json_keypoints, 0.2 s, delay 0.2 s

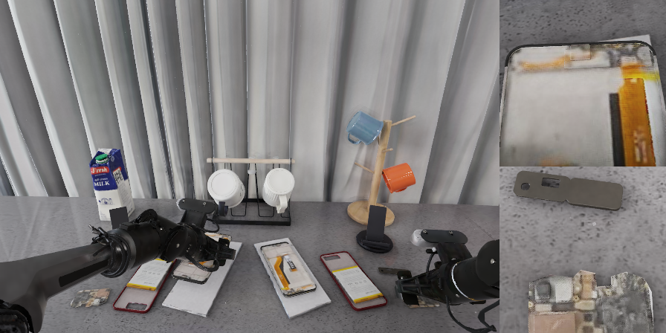R 426 -343 41, 61 0 -79, 1 -100 1, 89. L 534 90 49, 70 -20 -69, -28 -96 0, 73. Camera 5 -8 476, 92 0 -39, 0 -100 0
{"right": {"points": [352.9, -342.8, 136.2, 425.7, -287.9, 41.0, 426.9, -397.1, 41.6]}, "left": {"points": [450.4, 114.2, 131.9, 521.0, 45.1, 49.4, 547.0, 134.6, 49.3]}}

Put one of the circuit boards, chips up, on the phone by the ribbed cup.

{"right": {"points": [354.6, -347.3, 128.8, 425.6, -293.1, 33.5, 430.4, -395.8, 34.2]}, "left": {"points": [450.1, 114.3, 121.3, 522.5, 51.0, 39.1, 545.0, 128.4, 38.7]}}
